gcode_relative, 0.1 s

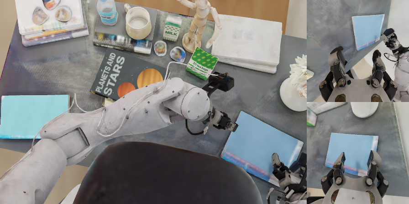R 229 -412 71, 75 4 -66, -14 -97 -22, 73. L 301 -185 129, -5 -59 -80, -30 -76 58, 80. Camera 185 7 1025, 15 3 -99, 19 -98 0

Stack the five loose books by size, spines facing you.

T1 G91 G1 X0.5 Y-5.2 Z-2.3 A0.5 B0.0 C-0.5 S72.2
T2 G91 G1 X-2.1 Y-9.7 Z-9.0 A-0.4 B0.9 C0.0 S79.4
